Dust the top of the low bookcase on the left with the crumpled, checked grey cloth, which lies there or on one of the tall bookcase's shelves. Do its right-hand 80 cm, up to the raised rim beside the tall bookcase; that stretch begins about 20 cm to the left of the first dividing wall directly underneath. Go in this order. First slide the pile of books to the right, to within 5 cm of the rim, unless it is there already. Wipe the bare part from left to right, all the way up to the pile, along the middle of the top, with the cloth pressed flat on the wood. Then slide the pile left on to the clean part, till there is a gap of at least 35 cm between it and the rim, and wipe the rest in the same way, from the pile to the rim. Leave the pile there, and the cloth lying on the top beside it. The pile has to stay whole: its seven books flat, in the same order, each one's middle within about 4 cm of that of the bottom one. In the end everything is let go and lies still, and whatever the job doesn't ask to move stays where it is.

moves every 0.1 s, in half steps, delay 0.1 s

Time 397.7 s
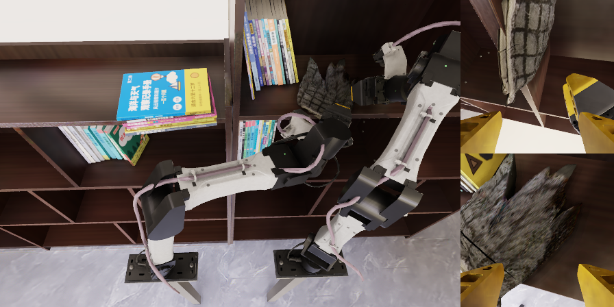C556 R589618382478566572596501529060 L567625360551521583506402520063

R466496548499492498490 L489518494507500501500
R470500542498494501490 L490522493506500504500
R478498534498496501490 L490518493506500504500
R481496526500498500490 L491514495506500504500
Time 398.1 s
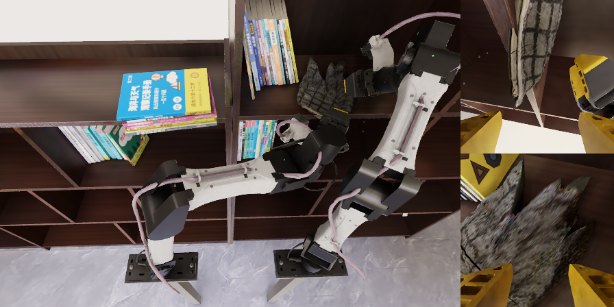C556 R584619389474567569594501534045 L567628361552518584504402518063

R483496521500498500490 L491518495505500507500
R485494520500498500491 L493518494504500505500
R486494522500498500495 L496520495503500507500
R486498522 L496522495503500507500
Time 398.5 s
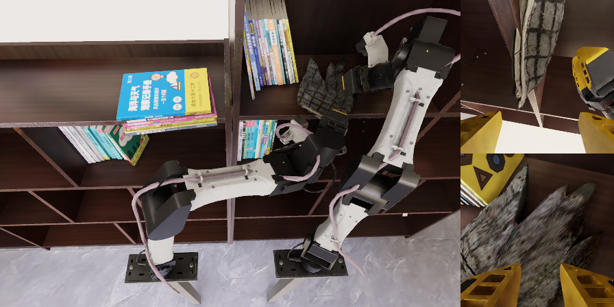C556 R582619392473568568593501536032 L567630361552516584503401517063

R485498520500498500500 L497524497503500507500
R484498518 L498530496503500507500
R489496514 L498530496501500508500
R491494510 L498528496501500508500
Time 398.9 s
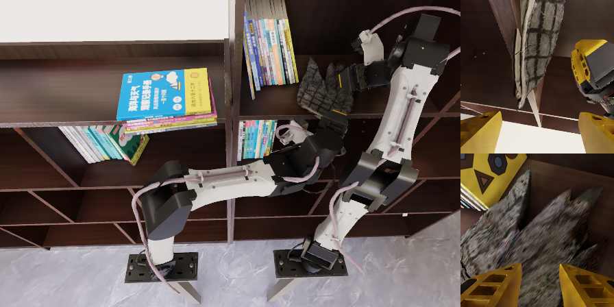C556 R580619394472568568593501538031 L567630361552515584502401516063

R495494509 L498526496501500508500
R494494507 L498526496501500508500
R494496507 L498528495502500510500
R494496507 L498528495502500510500
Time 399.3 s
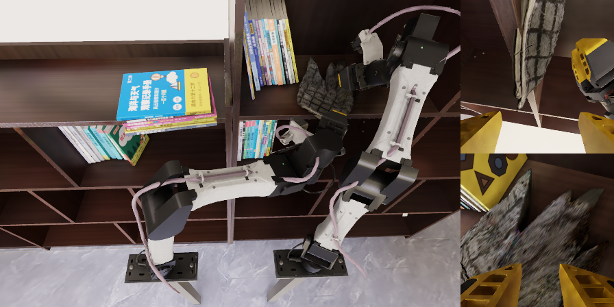C556 R580619395472568568593501538031 L567630361552514584502401516063

R496496506 L498520496501500508500
R498496505 L497508499
hold
hold
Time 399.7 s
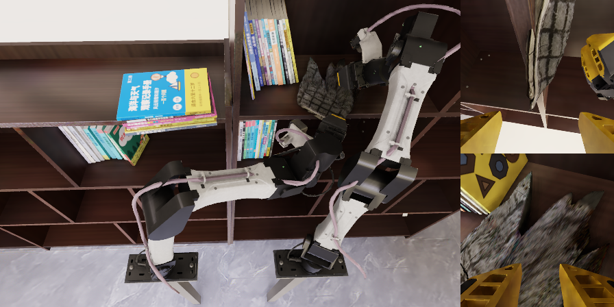C556 R580619395472568568593501537031 L567633360551516584506401515063

hold
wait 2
R500508500 L502498505
R501516502 L504498514499496498500
R497534499 L510496528499494498500
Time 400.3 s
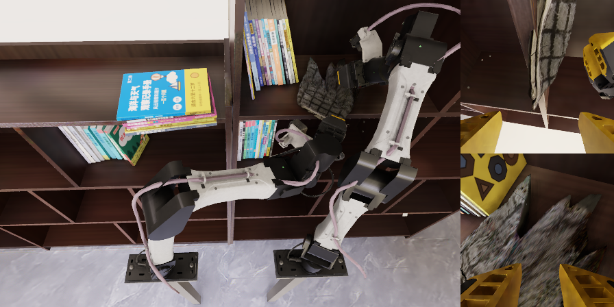C556 R580618397472567569593500537031 L567634360551516584507401515063

R495544493 L516494541500490496500
R492538486 L517484547502490495500
R490528483 L510478552501488493500
R490520483 L502476549501488493500
